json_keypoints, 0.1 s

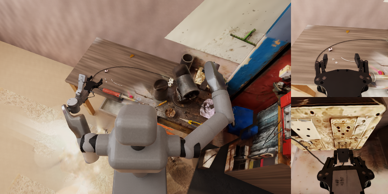R 634 -479 102, 50 -19 -84, 34 94 0, 30. L 465 325 198, 93 -28 -26, -28 -96 5, 70. Camera -172 -20 1197, 46 0 -89, 5 -100 2
{"right": {"points": [573.6, -456.9, 203.2, 625.2, -502.8, 101.9, 642.5, -455.6, 101.8]}, "left": {"points": [353.7, 359.0, 228.3, 452.2, 282.4, 199.6, 477.1, 368.5, 195.4]}}

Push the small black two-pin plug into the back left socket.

{"right": {"points": [573.4, -456.7, 196.3, 629.6, -488.4, 94.7, 636.5, -469.7, 94.6]}}
